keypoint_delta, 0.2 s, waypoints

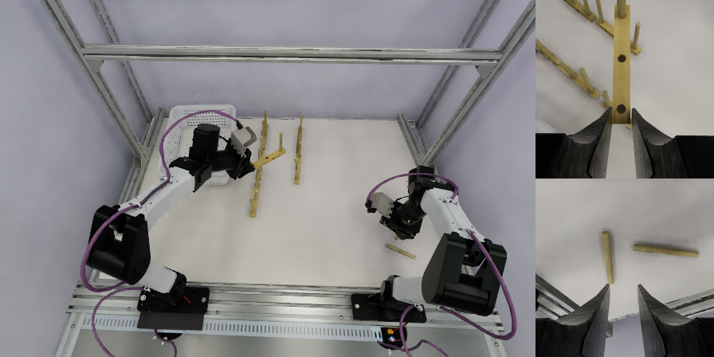R 399 845 370, -8 99 9, 46 -5 89, 26. L -61 732 548, 74 47 48, 55 -1 -84, 18. Camera 928, -1 83 56, 100 1 0

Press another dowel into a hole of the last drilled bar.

R506512488507499475511505483 L500500500490500515510499485
